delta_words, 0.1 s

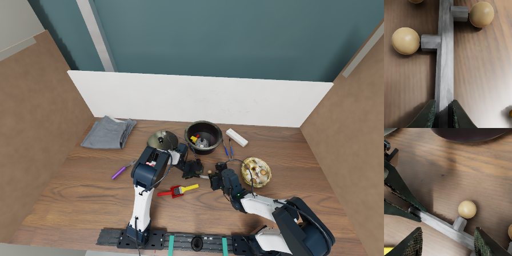R 133 800 377, -38 58 72, 93 22 31, 40. L 58 867 405, 73 67 -14, -19 1 -98, 14. Camera 882, 2 74 67, 100 -2 0

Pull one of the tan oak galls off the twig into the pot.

R right 8 down 3 away 10 tipnear 1 cw 16 tipleft 3 open 1 L left 4 down 11 near 4 tipnear 1 tipleft 2 close 14
